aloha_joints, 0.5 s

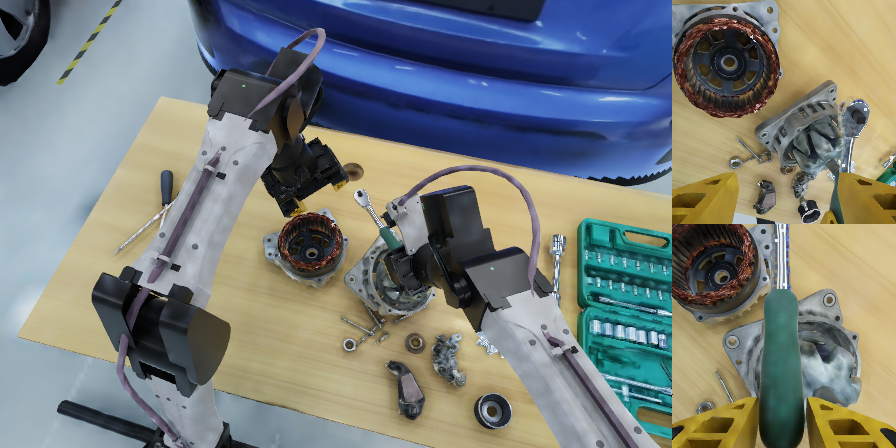R joints 32 95 80 -43 -6 -9, 349 9 190, 39 38 -84, 68 -73 -2, 23. L joints -5 111 119 -86 13 -48, 393 161 244, 19 -24 -95, 64 -71 30, 50. Camera 47 37 824, 46 12 -88, 26 -97 0
[-0.085, 1.936, 2.079, -1.508, 0.227, -0.831, 0.53, 0.555, 1.653, 1.400, -0.755, -0.107, -0.152, 0.24]

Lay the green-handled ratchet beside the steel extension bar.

[0.037, 1.975, 2.053, -1.506, 0.163, -0.427, 0.46, 0.393, 1.557, 1.450, -0.890, -0.153, -0.206, 0.00]
